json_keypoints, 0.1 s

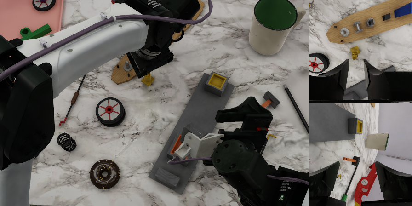R 246 -146 85, 89 15 -43, 45 -14 88, 87. L 380 62 76, 42 25 -87, 54 -84 2, 33. Camera 1 -1 697, 41 6 -91, 4 -100 -5
{"right": {"points": [139.0, -164.3, 136.4, 222.0, -139.0, 37.8, 269.9, -153.6, 132.4]}, "left": {"points": [329.3, 32.5, 180.3, 394.1, 39.8, 76.1, 365.3, 84.7, 74.9]}}

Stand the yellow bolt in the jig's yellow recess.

{"right": {"points": [138.9, -164.2, 136.4, 221.9, -138.9, 37.8, 269.8, -153.5, 132.4]}, "left": {"points": [329.3, 36.3, 177.5, 393.7, 46.5, 73.4, 365.3, 90.4, 73.3]}}
